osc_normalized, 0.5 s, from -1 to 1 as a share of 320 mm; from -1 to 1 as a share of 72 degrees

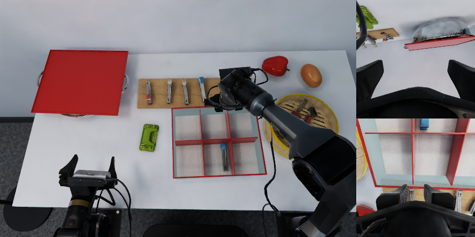R 363 -95 104, 20 -5 -98, -5 100 -6, 32. L 173 299 145, 93 3 -37, 2 99 12, 100. Camera 10 15 854, 38 6 -92, 2 -100 -5

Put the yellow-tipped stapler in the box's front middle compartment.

[0.244, -0.019, -0.068, 0.035, -0.018, 0.000, 0.23, 0.000, 0.000, 0.000, 0.000, 0.000, 0.000, -1.00]
